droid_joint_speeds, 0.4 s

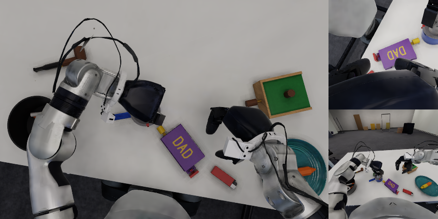R joints -109 -72 115 -23 57 28 16, 249 -88 181, -50 41 -76, 82 50 -27, 38, tips -20 57 120, -21 109 120, -53 46 56. L joints -61 37 -60 47 68 -80 35, 290 83 92, -2 2 -100, -39 -92 -1, 23, tips 7 69 123, 13 108 122, 51 52 62. Camera 234 20 751, 10 2 -99, 22 -98 0

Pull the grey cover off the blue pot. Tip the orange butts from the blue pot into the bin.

[0.00, 0.00, 0.00, 0.00, 0.00, 0.00, 0.00, 0.53, 0.000, 0.000, 0.000, 0.000, 0.000, 0.000, 0.000, 0.000, 0.000, -0.04, 0.04, 0.04, 0.02, -0.19, -0.07, -0.18, 0.54, 0.005, -0.018, 0.004, 0.003, 0.011, 0.002, 0.000, 0.000, 0.000]
